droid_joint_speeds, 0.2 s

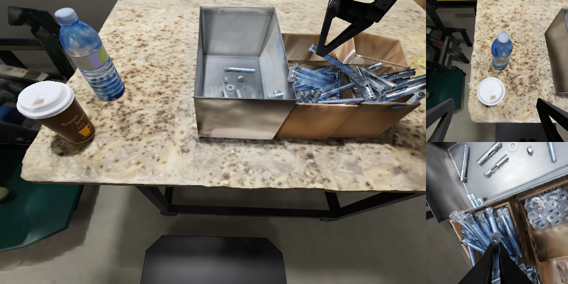R joints -111 43 114 -93 -115 22 75, 538 -169 162, -14 23 -96, 89 -39 -22, 7. L joints 114 -74 -83 147 83 73 -86, 421 302 272, 65 0 -76, 1 -100 0, 99. Torso joints 100. Base. Camera 219 24 357, 52 -1 -85, 2 -100 2

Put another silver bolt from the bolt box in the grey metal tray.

[-0.01, 0.00, -0.01, 0.00, 0.00, 0.00, 0.00, 1.00, 0.00, 0.00, 0.00, 0.00, 0.00, 0.00, 0.00, 0.01, 0.000, 0.000, 0.000, 0.00]
